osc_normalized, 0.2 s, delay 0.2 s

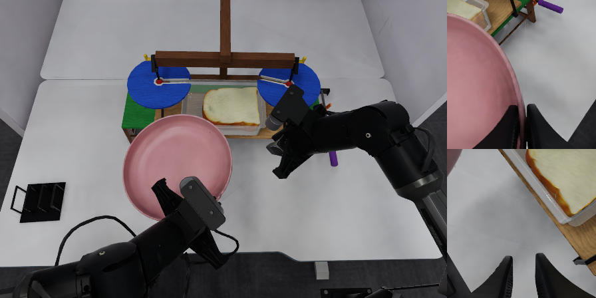R 298 -110 307, 30 47 -83, 83 -56 -2, 18. L 173 16 311, 58 -47 -66, -74 -64 -20, 6. Camera 13 6 849, 45 -2 -89, -1 -100 2

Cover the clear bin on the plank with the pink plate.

[-0.112, -0.315, -0.059, 0.018, -0.066, -0.395, 0.65, 0.083, -0.055, -0.038, 0.030, 0.034, -0.088, 1.00]
